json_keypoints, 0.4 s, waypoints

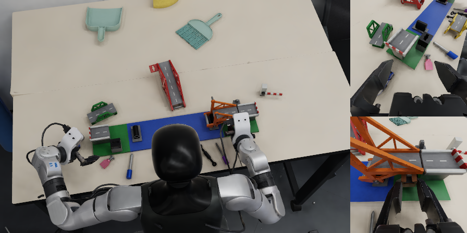R 312 -215 37, 86 7 -51, 9 -100 0, 24. L 258 262 65, 42 -67 -62, -82 -57 5, 85. Camera -355 48 1332, 48 -5 -87, -10 -100 0
{"right": {"points": [209.5, -223.6, 97.7, 310.6, -192.8, 36.7, 314.3, -236.6, 36.7]}, "left": {"points": [207.6, 341.6, 139.3, 214.9, 232.0, 68.1, 301.0, 291.1, 62.6]}}

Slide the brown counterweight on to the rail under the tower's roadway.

{"right": {"points": [211.4, -223.3, 98.6, 311.8, -185.8, 37.0, 316.5, -244.9, 37.2]}, "left": {"points": [169.1, 326.0, 154.9, 182.9, 224.8, 78.2, 255.4, 274.2, 76.3]}}
